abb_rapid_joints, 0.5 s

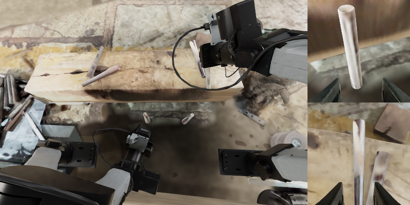R joints 27 90 52 -19 6 10, 349 -153 87, 53 15 -83, 26 -97 -1, 33. L joints -103 123 32 4 -64 -86, 97 52 -40, 87 -23 -43, -25 -97 0, 46. Camera 47 2 533, 27 3 -96, 4 -100 -2
T_ROB_R: MoveAbsJ [27.0,90.1,52.1,-18.7,6.4,10.0], vmax, fine, tool0;
T_ROB_R: g_MoveTo 32.9;
T_ROB_L: MoveAbsJ [-102.9,122.6,32.2,3.9,-64.3,-85.9], vmax, fine, tool0;
T_ROB_L: g_MoveTo 45.6;

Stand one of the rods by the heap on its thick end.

T_ROB_R: g_MoveTo 32.6;
T_ROB_L: MoveAbsJ [-99.3,91.2,27.3,-25.6,-48.6,-84.0], vmax, fine, tool0;
T_ROB_L: g_MoveTo 46.0;
